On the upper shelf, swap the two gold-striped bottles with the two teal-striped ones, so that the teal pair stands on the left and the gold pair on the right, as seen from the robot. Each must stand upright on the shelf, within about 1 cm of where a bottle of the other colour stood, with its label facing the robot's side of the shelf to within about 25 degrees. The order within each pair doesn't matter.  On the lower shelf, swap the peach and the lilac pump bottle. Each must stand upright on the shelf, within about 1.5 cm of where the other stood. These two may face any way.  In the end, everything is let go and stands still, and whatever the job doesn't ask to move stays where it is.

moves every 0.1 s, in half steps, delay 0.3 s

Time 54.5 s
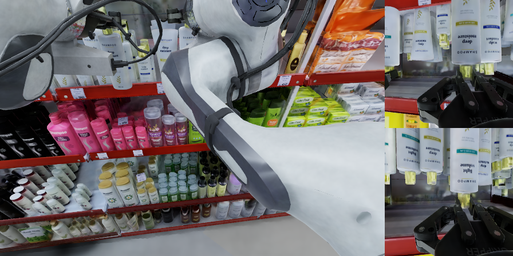C542 R494536396477528593403500476021e550560237 L445537385506533594400501506021e409560222

R490498569
R487494573
R486488567
R486484561
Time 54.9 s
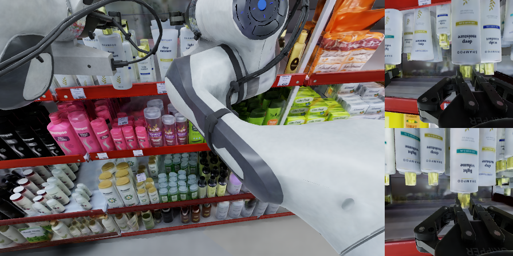C542 R495537399477526594403499476021e549560239 L445537385506533594400501506021e409560222

R486482547
R487484537
R487484531
R490484527
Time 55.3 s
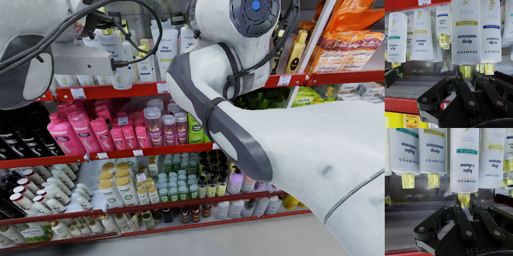C542 R494538404477526594403499476021e548558243 L445537385506533594400501506021e409560222

R490486527
R492486527
R492500525
R494514522
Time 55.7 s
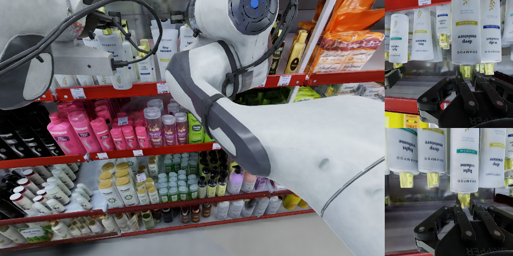C542 R494538405476526594403499476021e548558244 L445537385506533594400501506021e409560222

R497532514
R497540506
R500542498
R503542492
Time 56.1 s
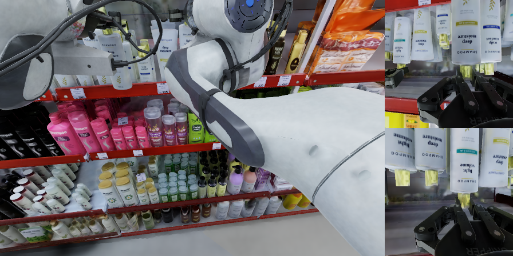C542 R493538408476525594403500476021e547557247 L445537385506533594400501506021e409560222

R505538490
R505530488
R507528489
R507528489
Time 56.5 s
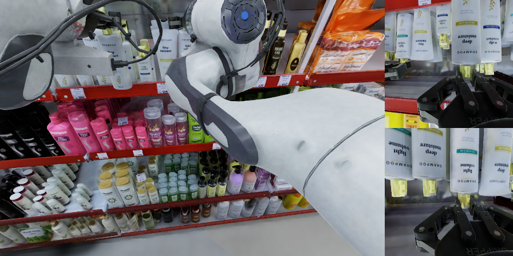C542 R492542410476525594403500475021e547556248 L445537385506533594400501506021e409560222

R507528489
R507528489
R507524489
R507518487
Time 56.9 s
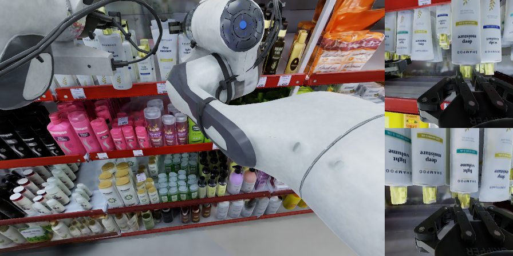C542 R492545410476525594403500475021e547556248 L445537385506533594400501506021e409560222

R505514486
R505510486
R505510486
R507510487
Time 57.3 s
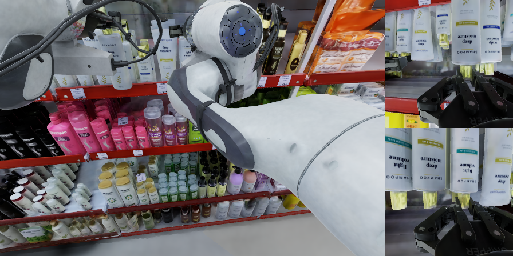C542 R492547411476525594403501475021e546556248 L445537385506533594400501506021e409560222

R507510487
R507506487
R507504487
R505504488
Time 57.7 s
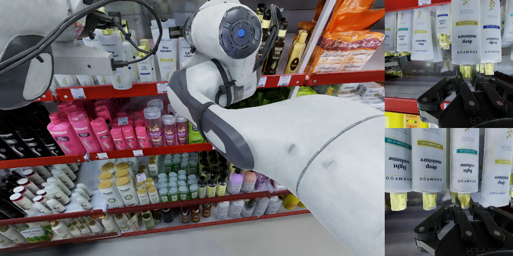C542 R492547410476525594403501475021e546557248 L445537385506533594400501506021e409560222

R505504492
R502504496
R502504500
R502504502
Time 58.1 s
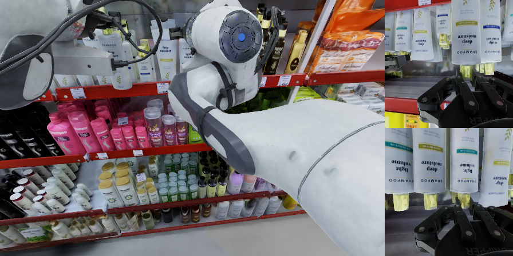C542 R493548409476524594403500476021e546557246 L445537385506533594400501506021e409560222

R500504504
R500504504
R500504504
R500504504
R500504504
R500504504
R500504504
R500504504
R500504504
R500504504
R500504502
R500504502
R500504502
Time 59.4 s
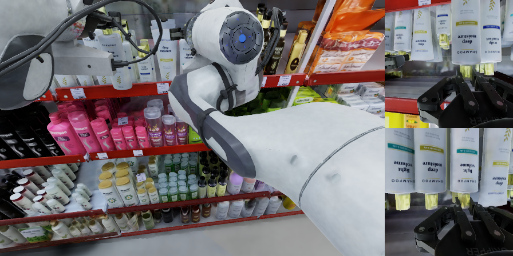C542 R493548408477524594403500476021e546557246 L445537385506533594400501506021e409560222

R500502502500500498520
R500502502500500498520
R500502502500500498520
R498496502502500500511
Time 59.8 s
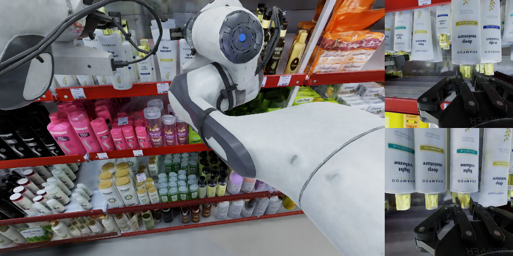C542 R493548408477525594403500476021e546557246 L445537385506533594400501506021e409560222

R494478499
R492464497
R495450493
R495438488
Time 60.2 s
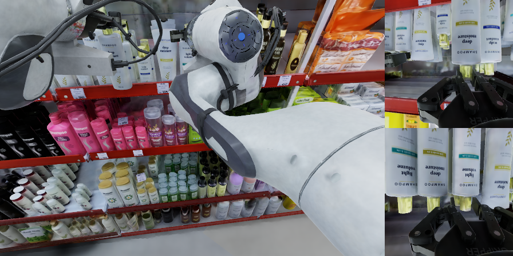C542 R494549409478527594403501477040e546557246 L445537385506533594400501506021e409560222

R503448466
R511462445
R524478432500504502500
R535488423498508502500
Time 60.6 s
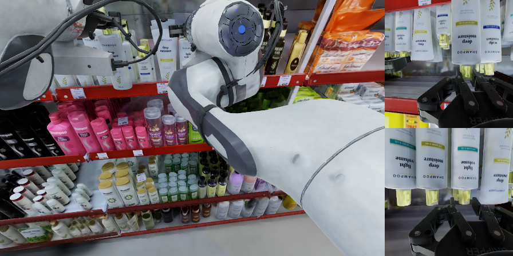C542 R493545408478526594403501477040e546557245 L445537385506533594400501506021e409560222

R554498437492520501500
R569506452490530503500
R577506471488536503500
R574506483490538501500
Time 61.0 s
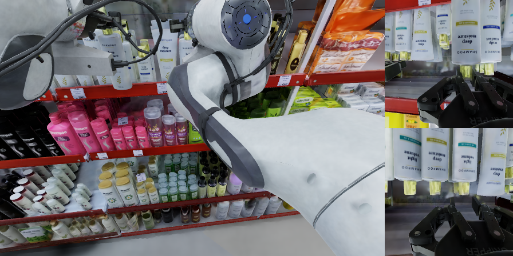C542 R495542403480527594402502479040e546559241 L445537385506533594400501506021e409560222

R552506503494530501500
R532502519498520502500
R514504543500510502500
R506508563
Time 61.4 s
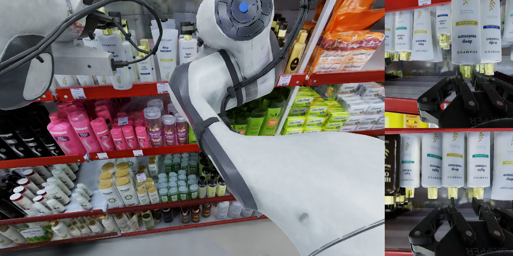C542 R507546400498535594400500497040e540562235 L445537385506533594400501506021e409560222

R496504566
R490498563504498504500
R486488547506496505500
R485480529506496505500
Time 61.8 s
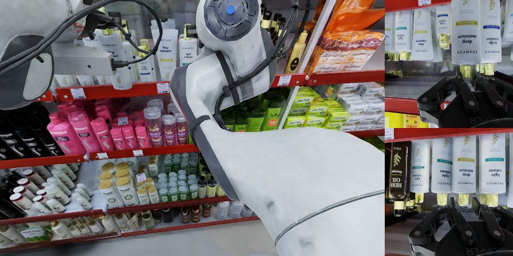C542 R511549405503536593400501503040e536562237 L445537385506533594400501506021e409560222

R485482515506496505500
R485482507506498503500
R486480505506498503500
R488480505506498503500
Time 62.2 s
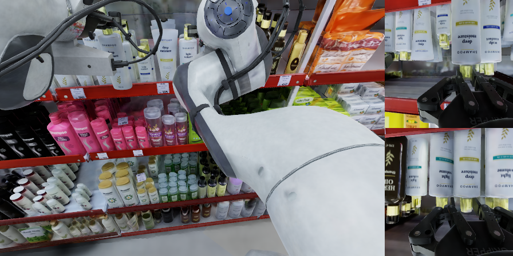C542 R511550411503536593400501503040e535560243 L445537385506533594400501506021e409560222

R490482505504498502460
R495486506502498502460
R497492506502498502462
R500498504500498502478
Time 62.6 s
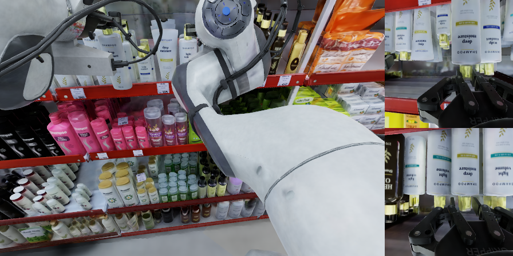C542 R510549411502535594400500503039e535560243 L445537385506533594400501506021e409560222

R498478504500500500479
R498460502500500500479
R496434502500500500479
R498418502
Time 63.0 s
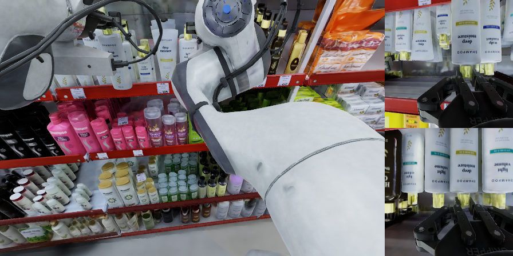C542 R509548412502534594400500502021e536560244 L445537385506533594400501506021e409560222

R501434494
R503456486
R507480463
R510494439
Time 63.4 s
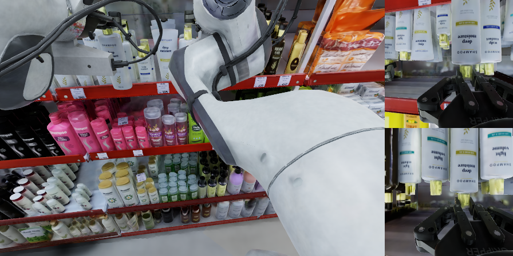C542 R508540412501533594400498502021e536559246 L445537385506533594400501506021e409560222

R511498417
R513500395
R527506402498498496490
R540512413498496496490
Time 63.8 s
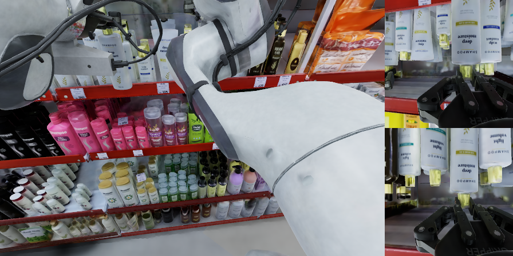C542 R508536411501533594400497502021e537559245 L445537385506533594400501506021e409560222

R568516438498490496490
R588518458498484496490
R595516470500480498490
R590514478502480500490
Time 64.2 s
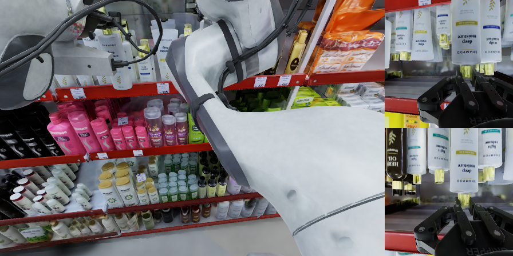C542 R510534402501532595400498502021e539561239 L445537385506533594400501506021e409560222

R574514479504480500490
R558512477504480500490
R543510474502482500490
R533508473502484502490
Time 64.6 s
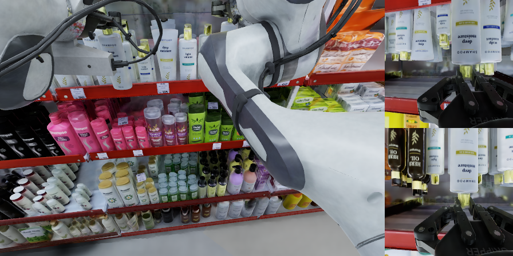C542 R525535402497532595400500497021e547561236 L445537385506533594400501506021e409560222

R525506472502486502490
R519506472502486502490
R515508471502486500490
R513508471502486500490
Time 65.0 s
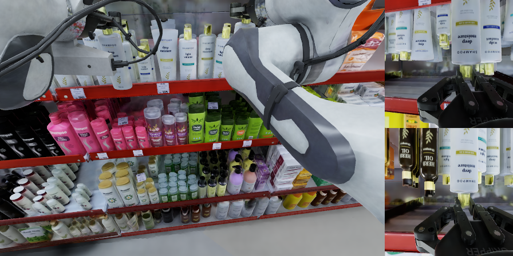C542 R533535402492532595400500492021e554561236 L445537385506533594400501506021e409560222

R511508471504488502490
R511508471504488502490
R509508471502488502490
R503508468502488502490
